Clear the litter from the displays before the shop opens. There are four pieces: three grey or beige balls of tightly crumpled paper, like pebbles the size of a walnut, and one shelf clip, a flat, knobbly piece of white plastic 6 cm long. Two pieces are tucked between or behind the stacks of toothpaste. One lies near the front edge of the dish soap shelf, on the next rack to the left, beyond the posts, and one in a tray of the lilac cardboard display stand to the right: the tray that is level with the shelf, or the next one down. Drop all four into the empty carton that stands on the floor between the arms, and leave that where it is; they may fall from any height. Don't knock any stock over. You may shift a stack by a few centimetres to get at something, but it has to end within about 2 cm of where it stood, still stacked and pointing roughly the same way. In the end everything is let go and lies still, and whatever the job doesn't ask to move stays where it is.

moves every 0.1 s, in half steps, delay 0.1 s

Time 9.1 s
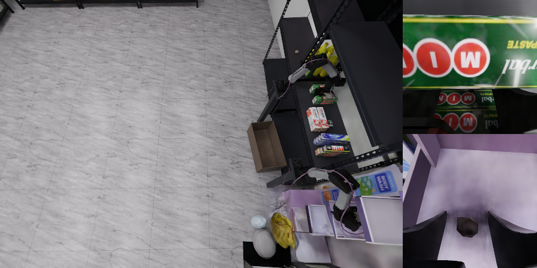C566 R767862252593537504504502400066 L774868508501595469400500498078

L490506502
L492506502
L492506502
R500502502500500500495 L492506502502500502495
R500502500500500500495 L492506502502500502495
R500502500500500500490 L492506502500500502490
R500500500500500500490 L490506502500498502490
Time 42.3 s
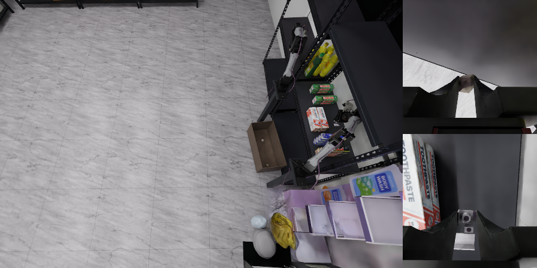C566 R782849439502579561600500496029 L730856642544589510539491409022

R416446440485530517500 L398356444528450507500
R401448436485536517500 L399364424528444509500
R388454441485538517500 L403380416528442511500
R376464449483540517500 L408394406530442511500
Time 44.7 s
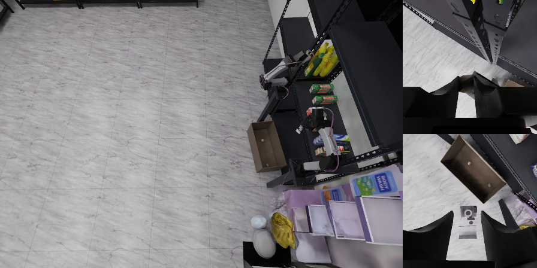C566 R695822410522583551575519436068 L702817548563561548542525413022

R498530496488504497519 L521482465492562490500
R498530496488504497511 L526482457486560493500
R498528496490502498500 L532484449482558499500
R498528496490502498500 L534486441482550505500
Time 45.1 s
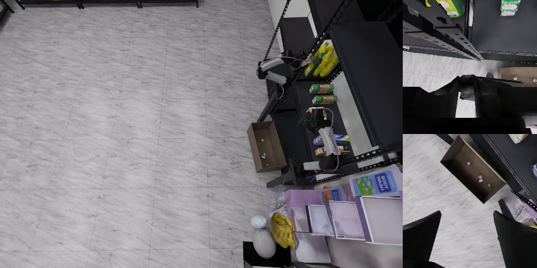C566 R696823410523583550575518436086 L707820539574566512499519402022

R498528496490502498500 L535488433482544509500
R498528496490502498500 L527488431482536511500
R496528496490502498500 L521490429482534511500
R496528496490502498500 L515490425482530509500
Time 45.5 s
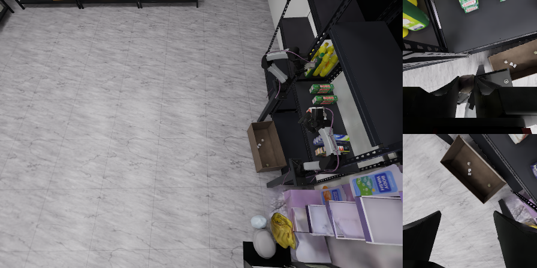C566 R696823410523583550575518436086 L710821530566574491473512404022

R498528496490502498500 L509492420484530511500
R498526496490502498500 L496496406485534515500
R498526496490502498500 L489500391487536517500
R498526496490502500500 L473500377487532517500
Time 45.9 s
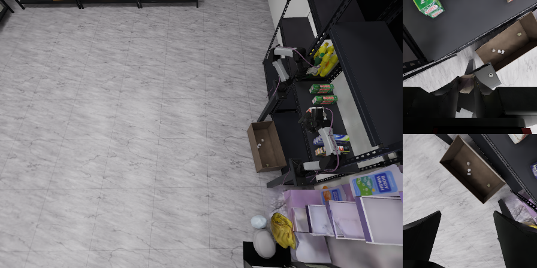C566 R696823410523584550574518436086 L710823515552580471448502414022

R496524494490502500500 L460504368487530519500
R496524494490502500500 L438504363487530519500
R496524494492502500500 L422502365487528519500
R496522496492502500500 L413498382485526517500
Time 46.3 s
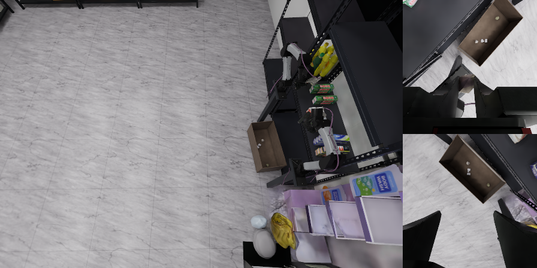C566 R696823410523584549574518435086 L701825493532585458429492430022

R496524496492502500500 L414492396483520515500
R496522496492500498500 L435480425482512511500
R496524496492500498500 L454472444482506509500
R496524496492500498500 L478466463484500505500
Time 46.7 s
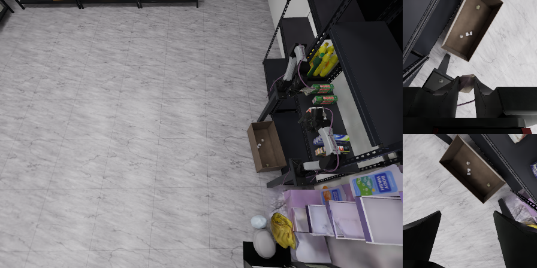C566 R696823410523584549574518435086 L688829478519587454421486441022

R498524494492500498500 L491462474482498501500
R498524494492502498500 L503470484486498497540
R498524494492500498500 L510480492492498494540
R498524496492500498500 L510480492492498494540
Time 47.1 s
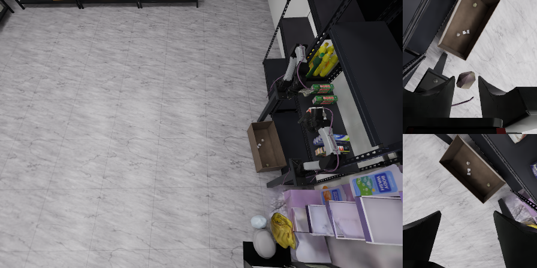C566 R696823410523584549574518435086 L686829477517587454421484441049

R496524496492500500500 L510478492490498494526
R498524494492500500500 L510478490490498494518
R496524496492500500500 L510478490490498494506
R496524496492500500500 L510478490490498494500
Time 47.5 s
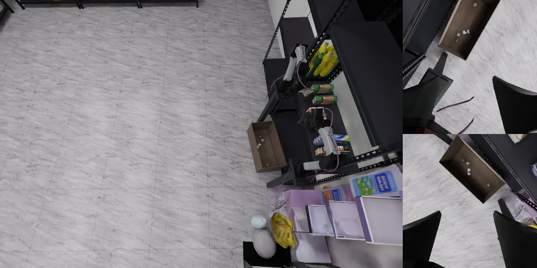C566 R696823410523584549574518435086 L686829477517587454421484441086

R496524494492500500500 L510478490490498494500
R496524496492500500500 L510478490490498494500
R496524494490500500500 L510478490490498494500
R498524494492500500500 L508480492492498496500
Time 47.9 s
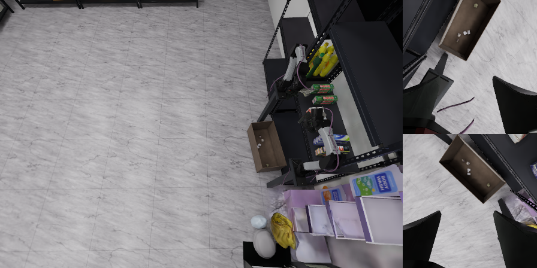C566 R696823410523584549574518435086 L686829477518587454421485441086

R496524496492500500500 L504482492492500498500
R498524494492500498500 L502482492492500498500
R496524494492500500500 L502482492494500498500
R496524494492500500500 L502484492494500498500
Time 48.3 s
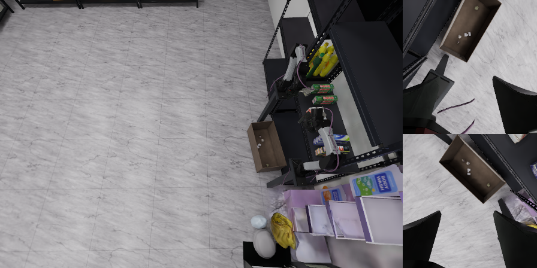C566 R696823410523584549574518435086 L687829477519586453421486440086

R498524496492500500500 L500484492494500498500
R498524496492500500500 L500486494
R496524494492500500500 L500486494
R496524494492500500500 L502486494
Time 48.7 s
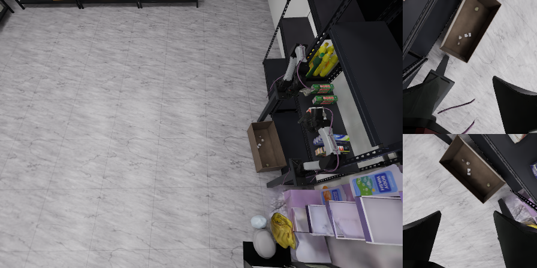C566 R696823410523584549574518435086 L687829477520586453421486441086

R496524496492500500500 L500486494
R496524496492500500500 L500486494
R496524496492500500500 L500486494
R496524494492500498500 L500486494
R496524494492500500500 L500486494
R498522494492500500500 L500488494
R498522496492502500500 L502492496
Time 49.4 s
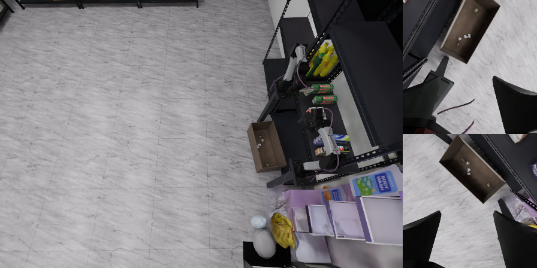C566 R695823410523584549574518435086 L687828476520585452421485441086

R498522496492502500500 L500496498
R498522496492502500500
R498520494492500498500
R498520494492500498500
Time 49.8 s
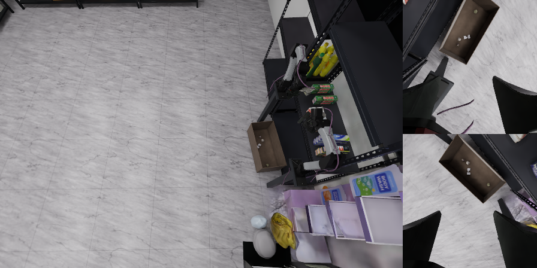C566 R695824410523584549574517435086 L687827476520585451421485441086

R498518494494500498500
R500516494494502498500
R500516494494502500500
R500516494494500500500
R500516494494500500500
R500516494494500500500
R500516494494500500500
R500516494494500500500
R500516494494500500500
R500514494
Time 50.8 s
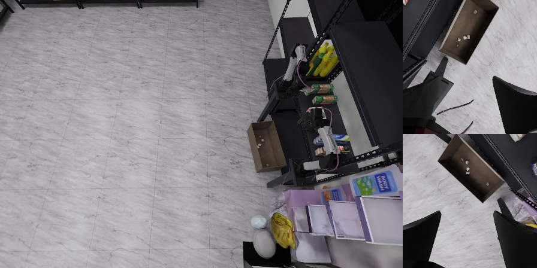C566 R695825410523585548574516435086 L687827476520585451421485441086

R500508496
R500504498
hold
hold
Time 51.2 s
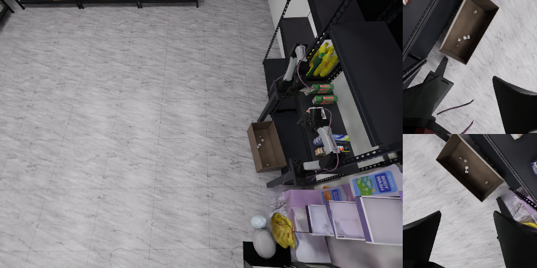C566 R695826410523585547574515435086 L687827476520585451421485441086

hold
hold
hold
hold
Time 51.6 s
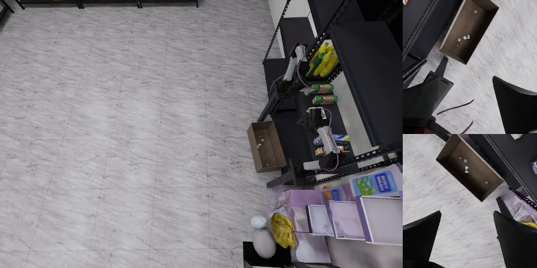C566 R695826410523585547574515435086 L687827476520585451421485441086

hold
hold
hold
hold
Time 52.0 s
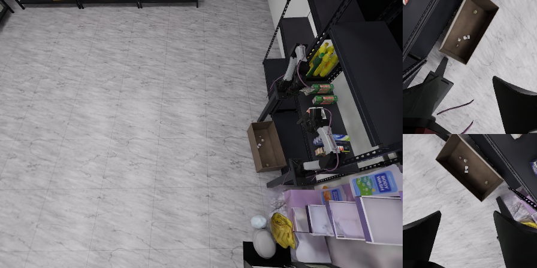C566 R695826410524585546574515435086 L687827476520585451421485441086

hold
hold
hold
hold
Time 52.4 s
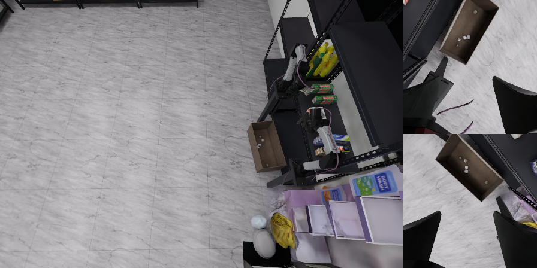C566 R695826410524585546574515435086 L687827476520585451421485441086

done
